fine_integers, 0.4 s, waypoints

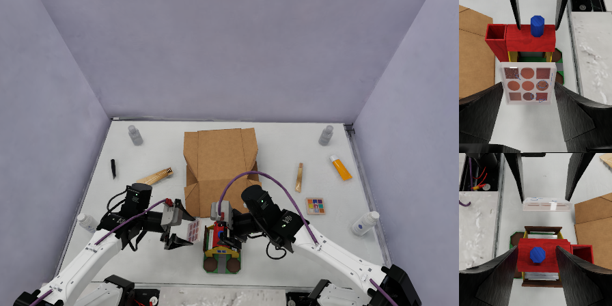R 168 8 180, -1 86 -50, 100 1 -1, 50. L 182 98 158, -1 -94 -33, -100 1 0, 71. Camera -86 -35 980, 56 2 -83, 2 -100 -1
16764,770,18027,-15748,-15909,-9001,5048,18208,9779,15761,14503,-14546,10229,7141

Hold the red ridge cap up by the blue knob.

16906,600,17128,-16149,-15863,-9035,4989,18172,9774,15742,14495,-14533,10214,3051
